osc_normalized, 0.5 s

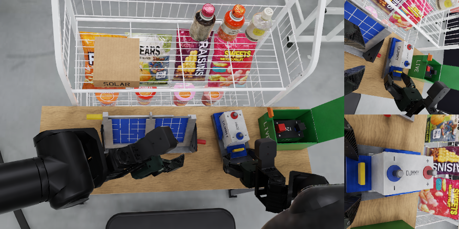R 315 -153 -79, 62 8 -78, 13 -99 0, 70. L 295 68 78, 27 -70 -67, -93 -36 1, 32. Camera 133 204 854, 31 -15 -94, -5 -99 14

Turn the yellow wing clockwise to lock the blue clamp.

[-0.033, -0.077, 0.067, -0.006, 0.003, 0.007, -0.56, 0.000, 0.000, 0.000, 0.000, 0.000, 0.000, 0.28]
